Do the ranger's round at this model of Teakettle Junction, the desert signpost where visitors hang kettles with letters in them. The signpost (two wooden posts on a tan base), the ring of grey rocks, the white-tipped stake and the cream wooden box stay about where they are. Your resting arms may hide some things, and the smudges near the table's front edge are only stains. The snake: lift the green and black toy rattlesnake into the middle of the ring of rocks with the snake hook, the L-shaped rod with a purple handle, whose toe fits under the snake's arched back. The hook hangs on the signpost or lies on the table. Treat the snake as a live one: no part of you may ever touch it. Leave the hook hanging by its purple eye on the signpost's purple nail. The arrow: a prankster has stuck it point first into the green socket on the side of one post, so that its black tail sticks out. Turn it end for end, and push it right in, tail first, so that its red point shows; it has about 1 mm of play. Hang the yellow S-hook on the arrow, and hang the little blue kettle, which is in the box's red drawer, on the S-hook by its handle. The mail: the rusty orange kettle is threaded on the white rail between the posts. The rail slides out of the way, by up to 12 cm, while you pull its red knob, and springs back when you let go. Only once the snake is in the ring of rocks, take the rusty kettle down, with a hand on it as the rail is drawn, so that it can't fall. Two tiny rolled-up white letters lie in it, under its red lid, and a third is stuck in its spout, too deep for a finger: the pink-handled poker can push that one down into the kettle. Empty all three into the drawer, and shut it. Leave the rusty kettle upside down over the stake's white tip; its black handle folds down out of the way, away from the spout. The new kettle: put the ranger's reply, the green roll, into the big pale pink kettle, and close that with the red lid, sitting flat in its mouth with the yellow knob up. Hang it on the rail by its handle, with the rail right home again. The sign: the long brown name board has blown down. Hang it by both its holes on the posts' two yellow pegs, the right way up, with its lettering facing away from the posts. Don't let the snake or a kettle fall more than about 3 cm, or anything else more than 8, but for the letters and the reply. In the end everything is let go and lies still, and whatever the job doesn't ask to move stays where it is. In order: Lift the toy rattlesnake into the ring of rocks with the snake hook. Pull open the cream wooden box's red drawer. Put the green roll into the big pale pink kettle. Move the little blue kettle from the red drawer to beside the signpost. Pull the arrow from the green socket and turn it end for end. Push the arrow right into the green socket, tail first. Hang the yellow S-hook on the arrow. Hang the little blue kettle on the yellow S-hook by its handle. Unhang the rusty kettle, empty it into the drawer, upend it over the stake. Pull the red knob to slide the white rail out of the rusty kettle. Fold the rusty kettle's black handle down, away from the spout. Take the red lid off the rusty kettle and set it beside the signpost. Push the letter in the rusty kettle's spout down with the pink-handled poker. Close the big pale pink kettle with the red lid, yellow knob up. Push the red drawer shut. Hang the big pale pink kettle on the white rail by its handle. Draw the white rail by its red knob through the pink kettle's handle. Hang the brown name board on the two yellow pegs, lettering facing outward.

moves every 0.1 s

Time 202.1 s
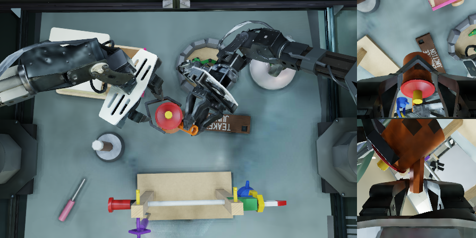C583 R507662262441505419444425536021 L489664275529594481447499415041

L497495501501502498500
L497494501501502498500
L497494502501502498500
L498494502501502498500
L498494502501502498500
L498494502501502497500
L498494502501502497500
L498494502501502498500
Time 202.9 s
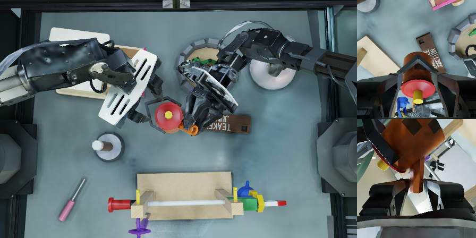C583 R507662262441505419444425536021 L489664275529594481447499415041

L497495502502502498500
L498494502501502498500
L498494502501502498500
L494483504501502498500
L491473506502502498500
L498471503504501503500
L507472499507501507500
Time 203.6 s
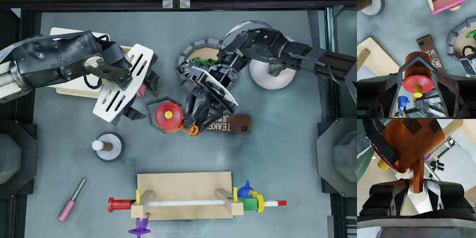C583 R507662262441505419444425536021 L488659276525595483448498414041

L515477492509502512500
L518482486509504513500
L514485488508504510500
L512487492507502508500
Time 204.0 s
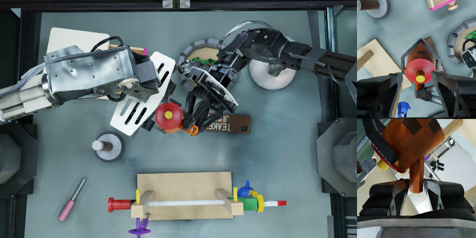C583 R507662262441505419444425536021 L493655272509599491448497415041

L510488495506501507500
L509488496506502506500
L507489495505502505500
L504494497503502503500
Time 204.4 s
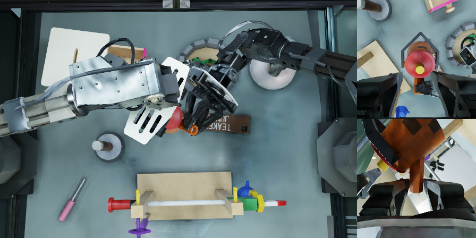C583 R507662262441505419444425536021 L496653270501600496449497414041

L502499499502502501500
L501501502502502500500
L501502502
hold
